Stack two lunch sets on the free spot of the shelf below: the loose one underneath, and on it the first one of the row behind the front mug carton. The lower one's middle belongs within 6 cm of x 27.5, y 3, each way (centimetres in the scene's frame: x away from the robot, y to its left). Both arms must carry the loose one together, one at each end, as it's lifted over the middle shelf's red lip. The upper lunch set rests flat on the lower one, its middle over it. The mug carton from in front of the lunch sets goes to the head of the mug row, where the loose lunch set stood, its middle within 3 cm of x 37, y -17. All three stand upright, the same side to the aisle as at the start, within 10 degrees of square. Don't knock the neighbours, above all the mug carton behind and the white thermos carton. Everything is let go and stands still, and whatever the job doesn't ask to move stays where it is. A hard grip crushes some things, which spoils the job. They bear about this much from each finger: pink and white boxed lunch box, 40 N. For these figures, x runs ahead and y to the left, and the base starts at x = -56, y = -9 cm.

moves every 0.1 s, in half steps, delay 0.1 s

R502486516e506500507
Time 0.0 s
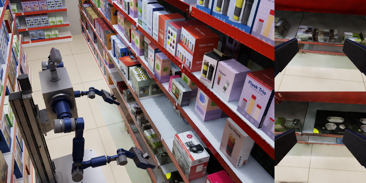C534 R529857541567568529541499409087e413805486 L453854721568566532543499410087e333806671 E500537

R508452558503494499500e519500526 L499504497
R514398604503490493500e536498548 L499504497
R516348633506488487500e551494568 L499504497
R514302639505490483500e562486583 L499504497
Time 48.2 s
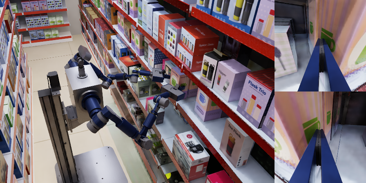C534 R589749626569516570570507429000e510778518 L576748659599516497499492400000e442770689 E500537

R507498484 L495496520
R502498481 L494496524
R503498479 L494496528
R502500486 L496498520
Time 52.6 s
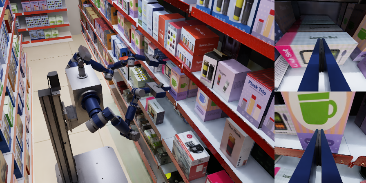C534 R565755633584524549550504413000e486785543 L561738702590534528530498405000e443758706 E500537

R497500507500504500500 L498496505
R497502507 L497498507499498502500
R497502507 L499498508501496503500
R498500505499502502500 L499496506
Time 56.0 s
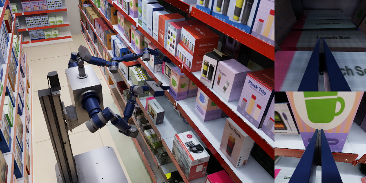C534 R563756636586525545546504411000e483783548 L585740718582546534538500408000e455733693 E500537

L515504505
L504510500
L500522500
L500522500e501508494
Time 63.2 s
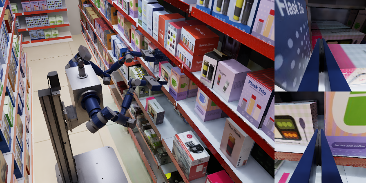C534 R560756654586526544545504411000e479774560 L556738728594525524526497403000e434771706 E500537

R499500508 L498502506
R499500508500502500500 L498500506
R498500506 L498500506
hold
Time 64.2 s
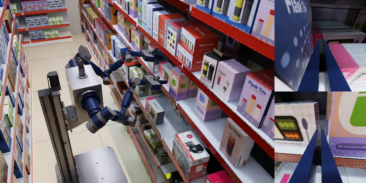C534 R561756656586526543544504410000e479772562 L556739729594525524526497403000e434772707 E500537

R520500509 L503518499
R520498509 L503518499
R525500509 L503522499
R526500509 L505524498
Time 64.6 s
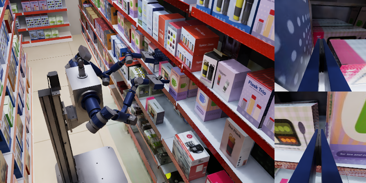C534 R566756658586526543544504410000e481769563 L556743730594525524526497403000e432774706 E500537

R526500509 L504524500
R526500509 L503524499
R526498509 L503524499499502502500
R517500505 L503516499
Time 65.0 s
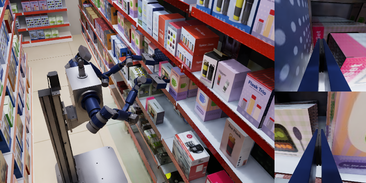C534 R571756660586526544544504410000e483765564 L557748729594525524526497403000e431776705 E500537

R517500505 L503514499
R522500510 L504520500
R526498511500502500500 L504524500
R526498509 L503524497
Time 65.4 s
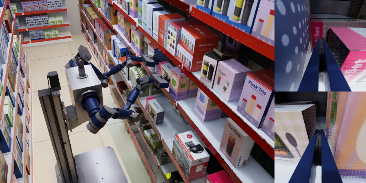C534 R576756662586526543544504410000e485762565 L558751729594525523525497403000e430777704 E500537

R515498506 L503514499
R504500511 L505508489
R499500517 L505506478
R496500518 L506506476
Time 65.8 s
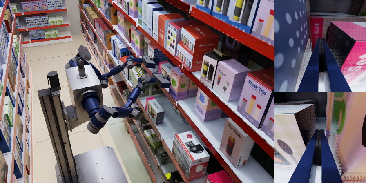C534 R578756664587526543543504410000e486758567 L559754728594525524525497403000e430779703 E500537

R495500517 L507504475
R490498518 L507502475
R491498516 L507502479
R493488510 L505492485
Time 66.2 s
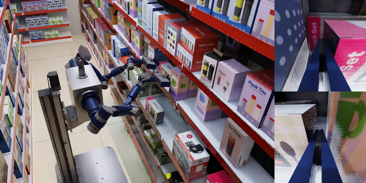C534 R579756665588526540541502409000e486755569 L559754726593525526528498404000e431779700 E500537

R494478508 L501482487
R492472508 L500476489
R492470508 L502474490
R492466509 L502470490
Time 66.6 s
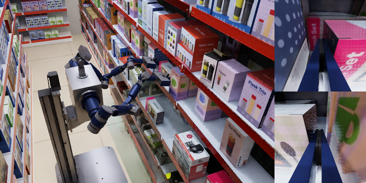C534 R579755665588527540541502409000e486754570 L559753725593527527528498404000e432778700 E500537

R492466509 L502470490
R494476508 L502480490
R493476510 L502480490
R492470509 L502474490
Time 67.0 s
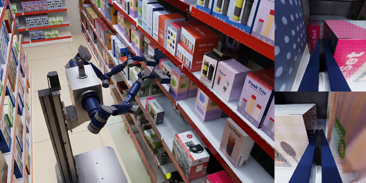C534 R579749665588527540541502409000e486751571 L559747725593527527528498404000e434775701 E500537

R492468508 L502472490
R492480508 L502484490
R494492508 L502494490
R493496510 L502500490
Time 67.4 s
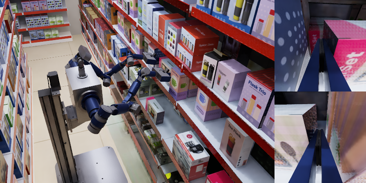C534 R578745665588527540541502409000e486749571 L558743725593527527528498404000e435773701 E500537

R493496510 L502500490
R494496508 L502500490
R494494508 L502498490
R494494508 L504500491
R493496510 L504500491
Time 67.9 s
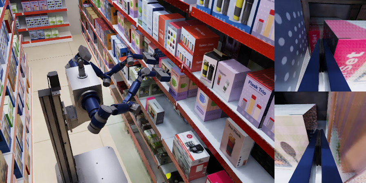C534 R578745665588527540541502409000e486749571 L558743725593527527528498404000e435773701 E500537

R493496510 L502500490
R494496508 L502500490
R494496508 L504500491
R493496510 L504498491
R494496508 L502500490
R494494508 L502498490
R494494508 L502498490
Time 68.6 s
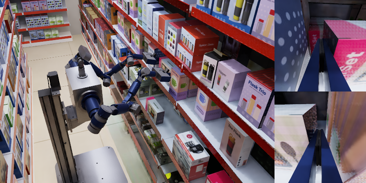C534 R578745665588527540541502409000e486749571 L558743725593527527528498404000e435773701 E500537

R493496510 L502500490
R493496510 L504500491
R496496509 L504500491
R496494509 L502500490
R494494508 L502500490
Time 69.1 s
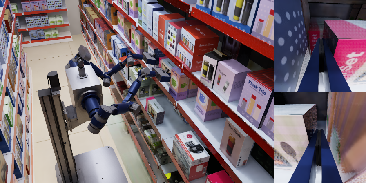C534 R578745665588527540541502409000e486749571 L558743725593527527528498404000e435773701 E500537

R494496508 L504500491
R494496508 L504498491
R493494510 L502500490
R483496504 L492500483
R473496497 L484500478
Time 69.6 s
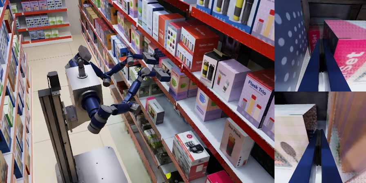C534 R578745665588527540541502409000e486749571 L558743725593527527528498404000e435773701 E500537

R469496495 L480500476
R473498497 L479500478
R473498497 L479500478
R472498494 L480500476
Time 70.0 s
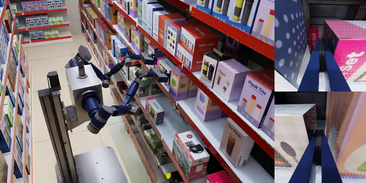C534 R574745662588527540541502409000e485754570 L554742723593526527528498404000e434776700 E500537

R470498494 L480500476
R469498495 L478500475
R469498495 L478500475
R470496494 L480502476
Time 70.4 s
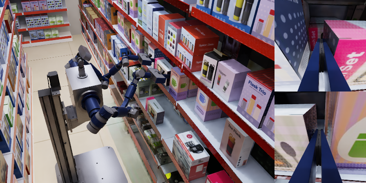C534 R568745659588527540541502409000e483759569 L548742720593526527528498404000e432778699 E500537

R469496495 L480502476
R478498501 L486500481
R478498499 L486500481
R474496495 L482500477
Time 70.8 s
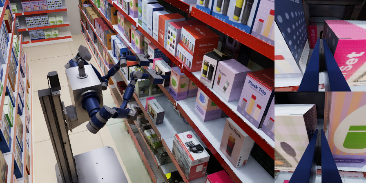C534 R564745656588527540541502409000e481763568 L544742717593526527529498404000e430781698 E500537

R470496494 L478502475
R469498495 L478502475
R471498496 L478500475498502499500
R472498494501496498500 L480500476
